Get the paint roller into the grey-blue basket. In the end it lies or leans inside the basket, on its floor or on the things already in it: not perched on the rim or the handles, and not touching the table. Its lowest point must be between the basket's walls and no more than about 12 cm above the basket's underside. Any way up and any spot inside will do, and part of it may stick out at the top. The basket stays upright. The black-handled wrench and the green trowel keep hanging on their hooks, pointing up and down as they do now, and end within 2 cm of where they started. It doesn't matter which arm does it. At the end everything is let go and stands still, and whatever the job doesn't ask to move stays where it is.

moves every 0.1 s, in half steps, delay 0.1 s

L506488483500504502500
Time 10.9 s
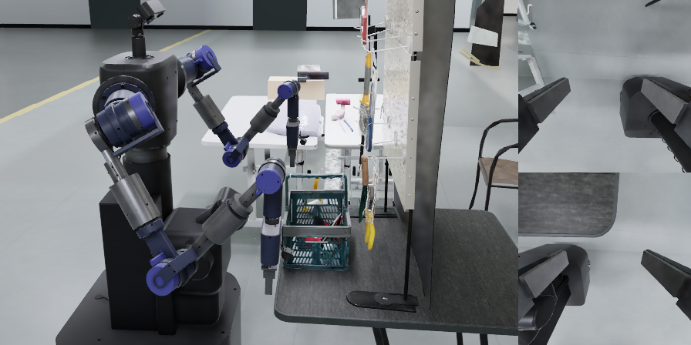C520 R507699578497600500492500400090e450683574 L534696814502600501490502401090e479683824

L513478467500504502500
L522462444500510502500
L526452429499514504500
L529448419499518506500
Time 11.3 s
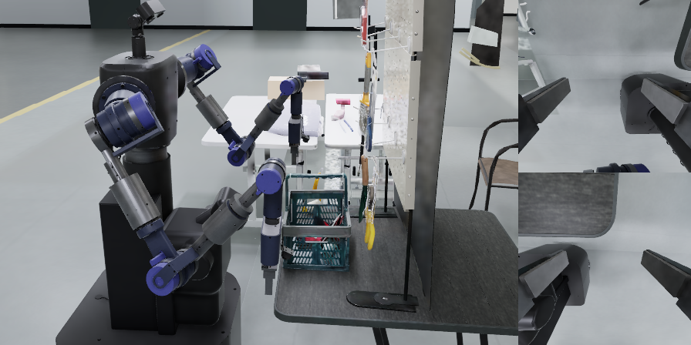C520 R507699578497600500492499400090e450683574 L537690805500600502483502401090e486679818

L533444412499522508500
L535444408499522508500
L536446404499524508500e562440446
L536450402499526508500e558438449
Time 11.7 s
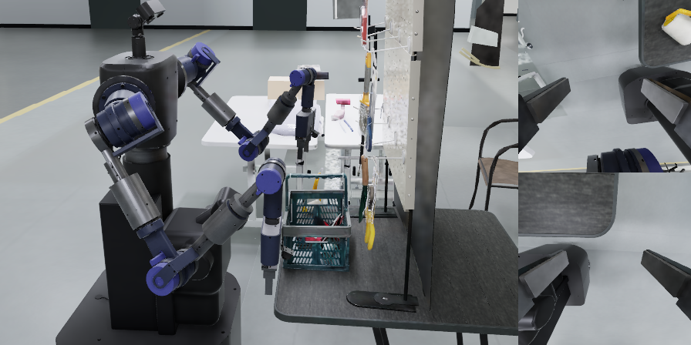C520 R507699578497600500492499400090e450683574 L543678786494600502466500406090e500669804

L536454402501526508500
L534462400499526508500
L537466396499526508500
L537474394499524508500
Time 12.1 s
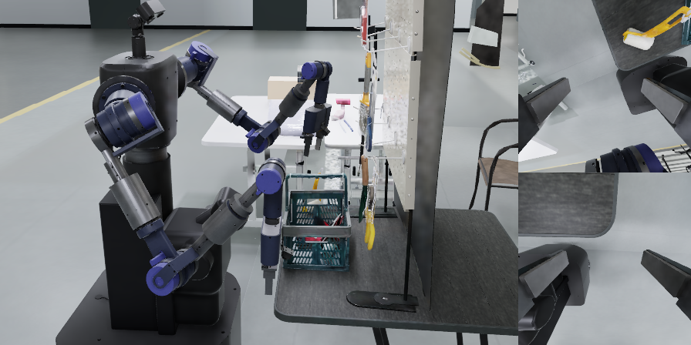C520 R507699578497600500492499400090e450683574 L550669765488599504447497415090e510655792

L537478394499524508500e535424454
L533488410499518506500e529434466
L529498423499514504500
L522502444500510502500
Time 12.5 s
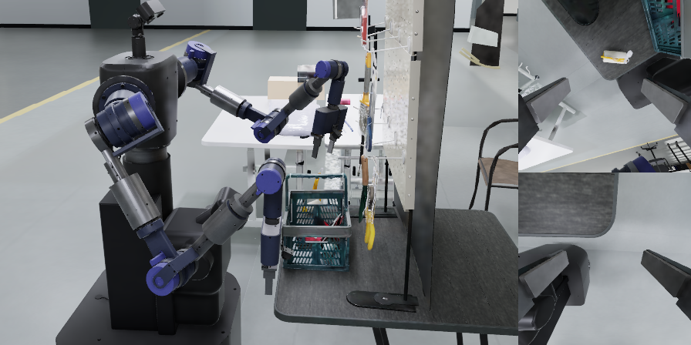C520 R507699578497600500492499400090e450683574 L557666745484598506434493425090e517641783

L514502460500504502500
L507504481
L503502494
hold
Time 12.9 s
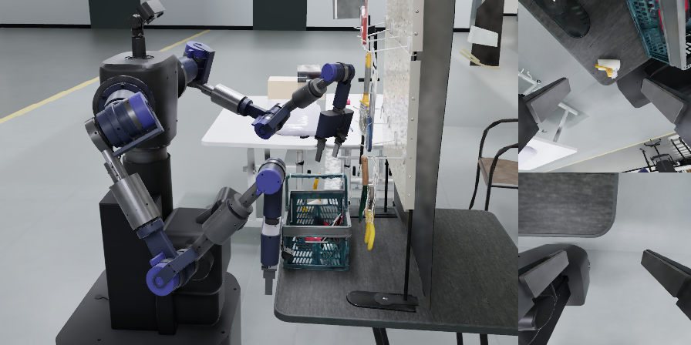C520 R507699578497600500492499400090e450683574 L559666738483598507431493428090e517636778

L502504500
L502504500
hold
L492520499500502500500
L484538498
L474566498500504500475
L470584500500506500475
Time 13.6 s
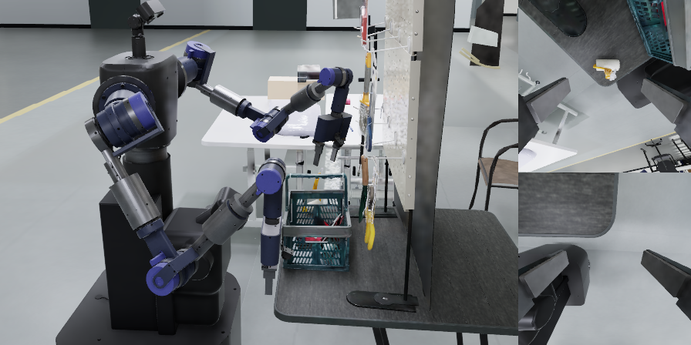C520 R507699578497600500492499400090e450683574 L557671737483598506430492429082e515641779

L473584502502506502482
L481574503502502502489
L488554502e489528523
L492536503e495518522
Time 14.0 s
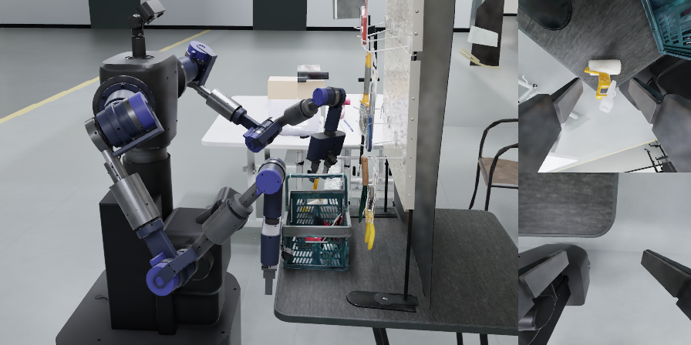C520 R507699578497600500492499400090e450683574 L552687737482598508428492431058e510651782

L499516504
L500504502
hold
hold
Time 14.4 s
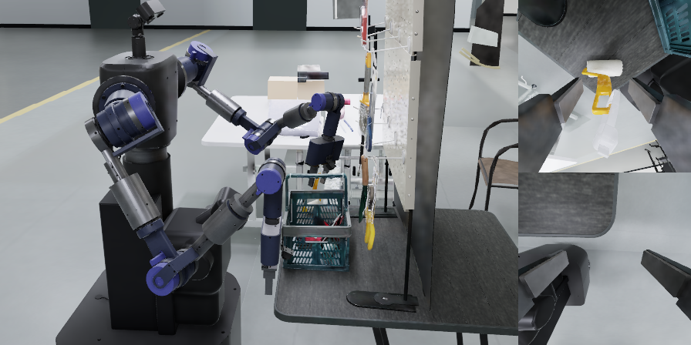C520 R507699578497600500492499400090e450683574 L551691737482598508428492431057e509652784

L500502500500500500460
L500502500500500500460
L500500500500500500468
L500500500500500500486
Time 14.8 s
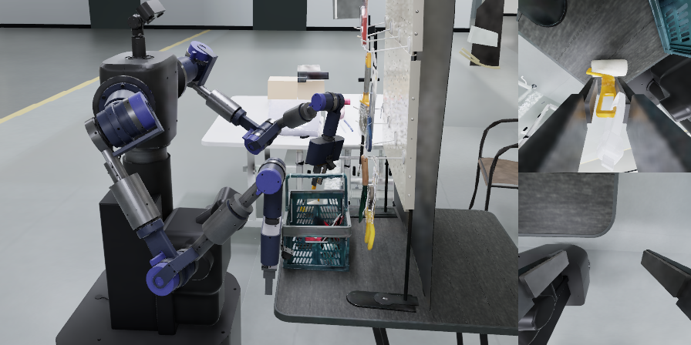C520 R507699578497600500492499400090e450683574 L551691737482598508428492431021e509652784

L500500500500500500488
L500500500500500500488
L500500500500500500488
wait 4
L490488501
L480474501498502498490
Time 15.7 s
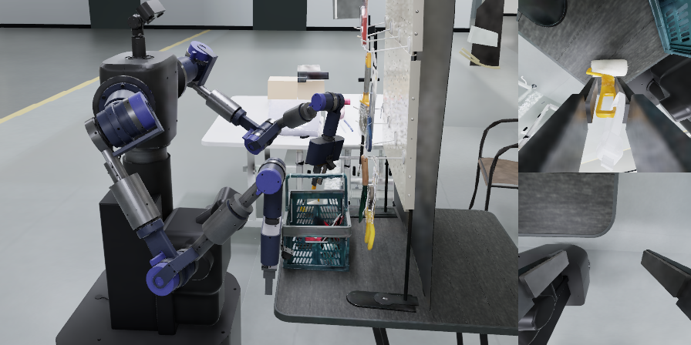C520 R507699578497600500492499400090e450683574 L551690737482598508428492431021e509653784

L464452499494510497490
L450436499490516497490
L445418488485526494490
L444408480481532493490
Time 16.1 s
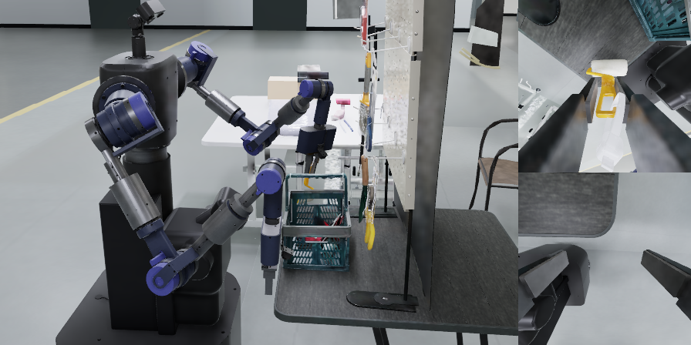C520 R507699578497600500492499400090e450683574 L543679737486599504422491438021e509654783

L458408466475540490490e518476499
L470412453471546490490e529464506
L490426442471548488490
L502438430471548488490
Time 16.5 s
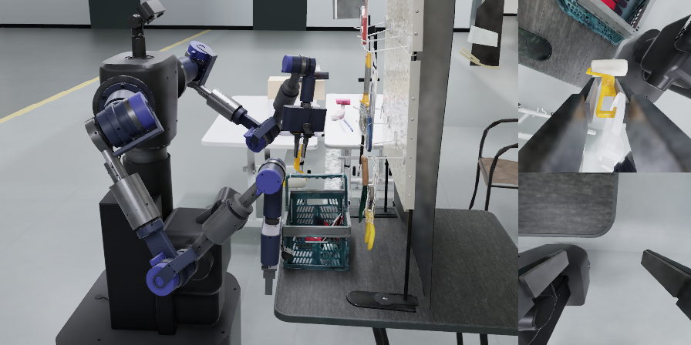C520 R507699578497600500492499400090e450683574 L535660729491599489406488468021e511649782

L517456420473546490490
L527466407471548490490e524460501
L530484413477536491490e520466503
L533496426485526494490
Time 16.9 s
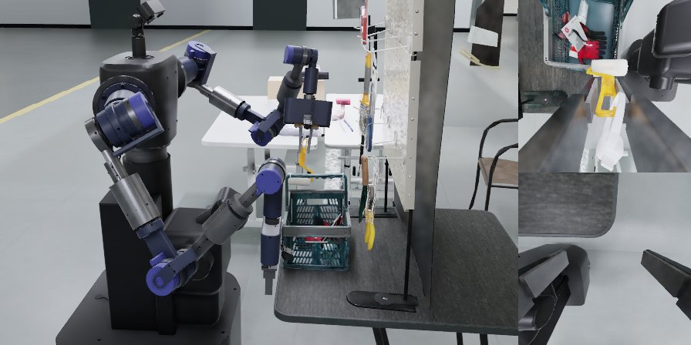C520 R507699578497600500492499400090e450683574 L538652711491595471400493506021e515642781

L524504447490518497490
L517504464494510497490
L508502483
L503500496
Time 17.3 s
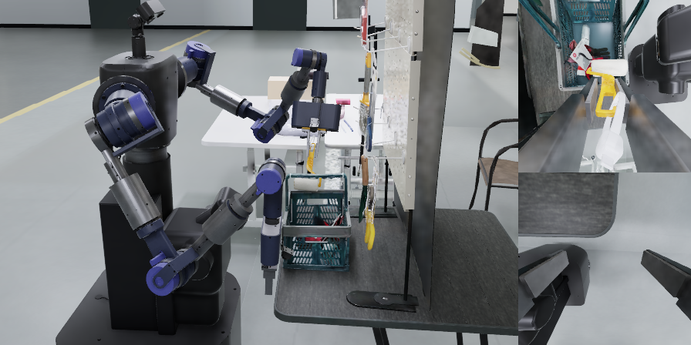C520 R507699578497600500492499400090e450683574 L543652701490594466402496517021e517639780

hold
hold
L501526492500498498490
L502554484503498496490
L501588478505498495490
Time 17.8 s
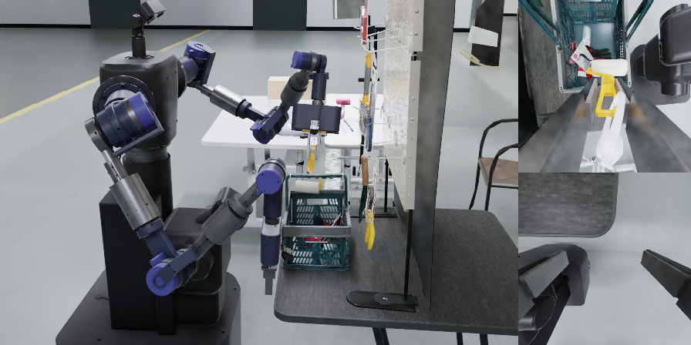C520 R507699578497600500492499400090e450683574 L544656700491594466402497517021e516640780

L499608476507498493490
L497610479
L497602481
L497576490e487528518
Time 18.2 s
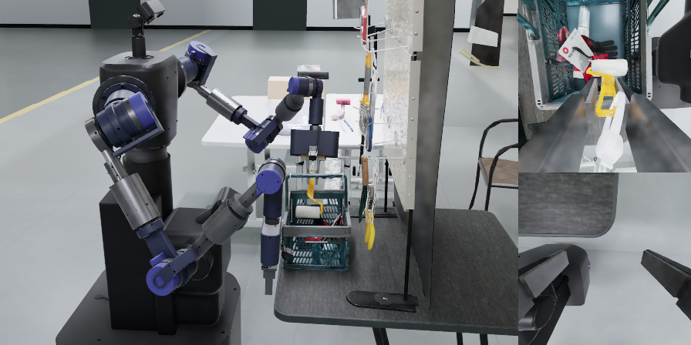C520 R507699578497600500492499400090e450683574 L544677695495595469401500516021e511649780

L499554494e493518519
L500532498
L500518500
L500508500
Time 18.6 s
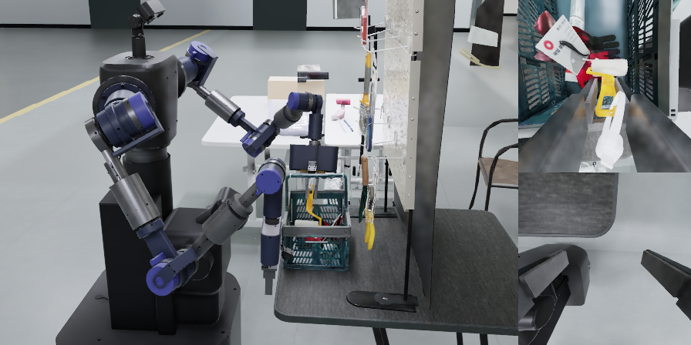C520 R507699578497600500492499400090e450683574 L543687693495595469401500516021e508653782

hold
hold
hold
L500502500500500500526
L500502500500500500526
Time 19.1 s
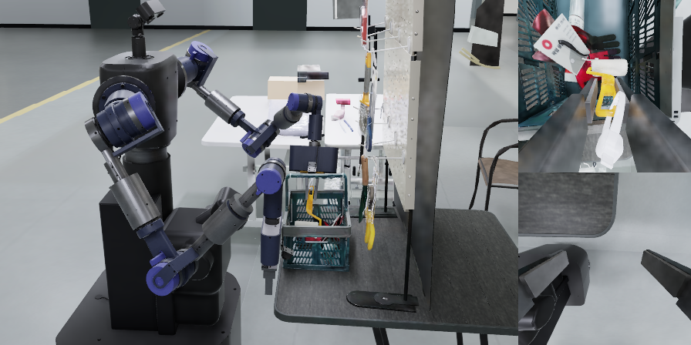C520 R507699578497600500492499400090e450683574 L543687693495595469401500516027e508653782

L500500500500500500514
hold
hold
hold
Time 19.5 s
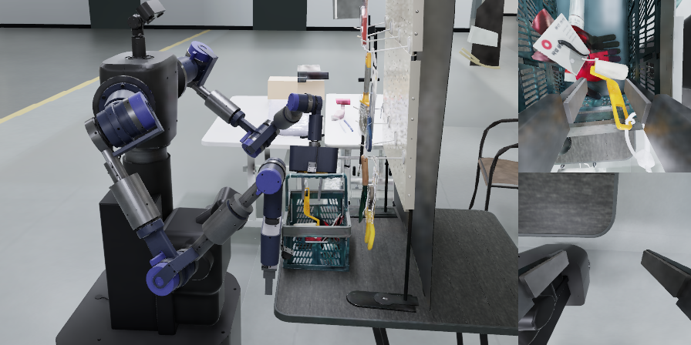C520 R507699578497600500492499400090e450683574 L543687693495595469401500516046e508653782

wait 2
L500488500
L500476498
L500458498
L500442498
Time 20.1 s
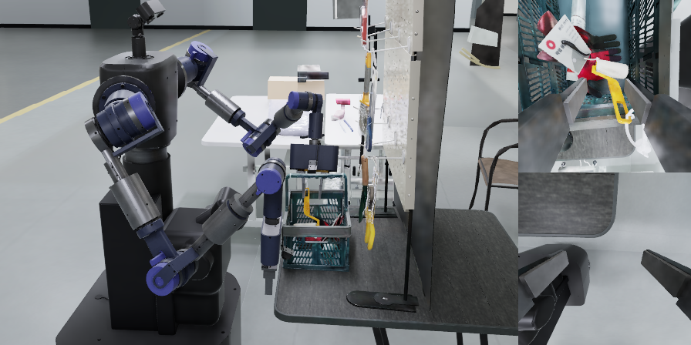C520 R507699578497600500492499400090e450683574 L543684693495595470401500516046e509651782

L502424502
L501412506
L503422508e528456500
L503440510e523464505
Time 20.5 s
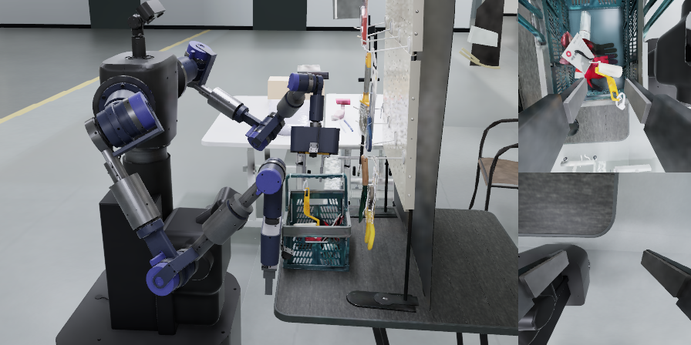C520 R507699578497600500492499400090e450683574 L543669694495595470401500516046e513644780

L503468508
L500494500
hold
hold
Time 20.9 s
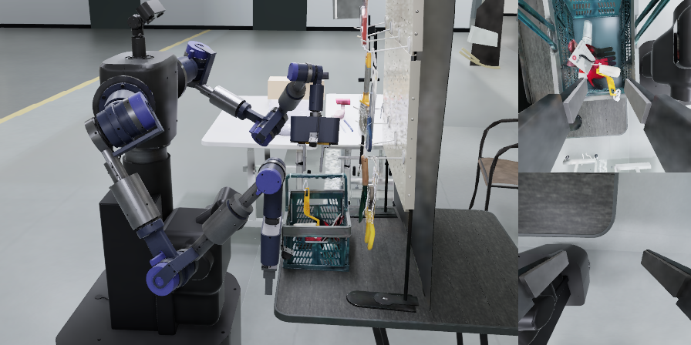C520 R507699578497600500492499400090e450683574 L543662695495595469401501517046e516640780

hold
hold
hold
hold
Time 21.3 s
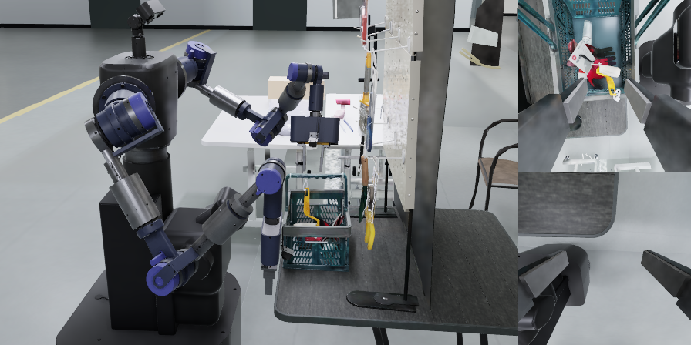C520 R507699578497600500492499400090e450683574 L543663695495595469401501517046e516640780

hold
hold
hold
hold
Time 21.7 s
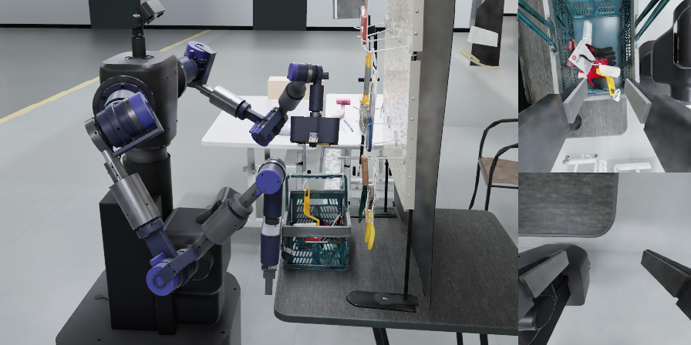C520 R507699578497600500492499400090e450683574 L543663695495595469401501517046e516640780

hold
hold
hold
hold
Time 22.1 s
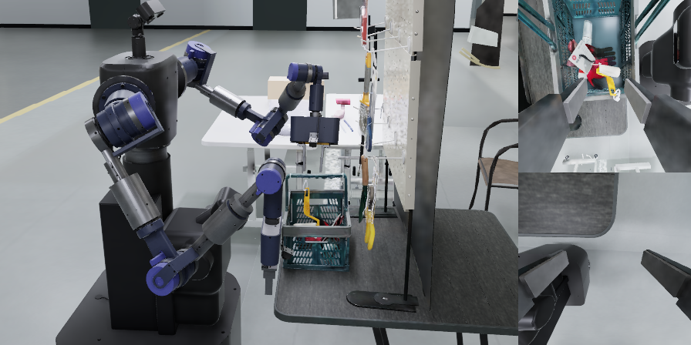C520 R507699578497600500492499400090e450683574 L543663695495595469401501517046e516640780

done
